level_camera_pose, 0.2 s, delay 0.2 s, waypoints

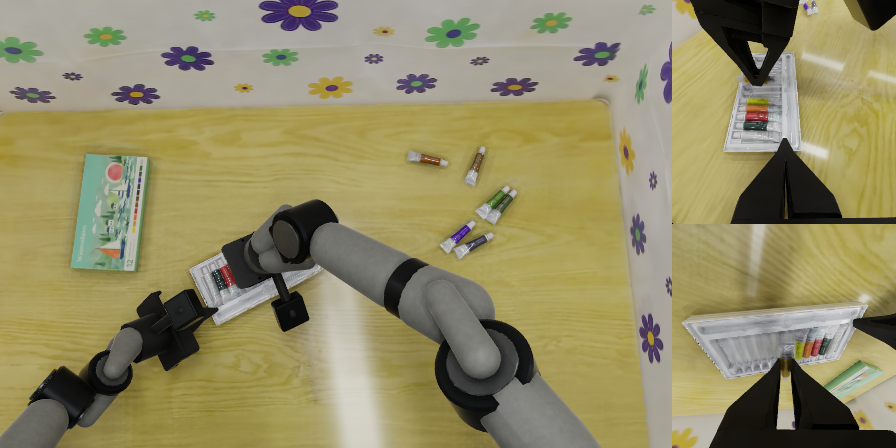R -123 1042 183, -24 97 8, -88 -19 -44, 12. L -191 1056 105, 68 63 37, 47 1 -88, 0. Camera 1081, 0 97 22, 100 0 0
R469760296476597508412481456012 L452764276568563537547501412000

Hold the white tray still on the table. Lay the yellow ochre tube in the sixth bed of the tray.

R468763295475597507413481455006 L452765276567565536547500412000
